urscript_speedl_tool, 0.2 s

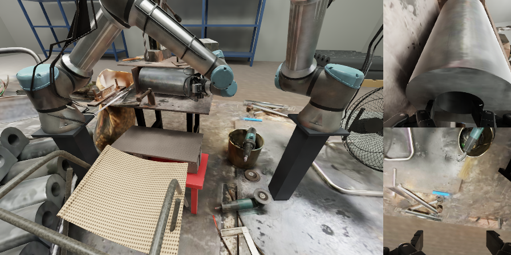R 600 -67 934, 0 87 50, -100 0 1, 88. L 5 297 891, -51 22 83, -5 -97 22, 56. Camera 368, 0 56 83, 100 0 0

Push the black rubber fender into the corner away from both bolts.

speedl(in_tool([0.000, 0.000, 0.000, 0.00, 0.00, 0.00]), a=5) # right
rq_move(0) # right
speedl(in_tool([-0.017, 0.003, 0.012, 0.00, 0.08, -0.01]), a=5) # left
rq_move(88) # left
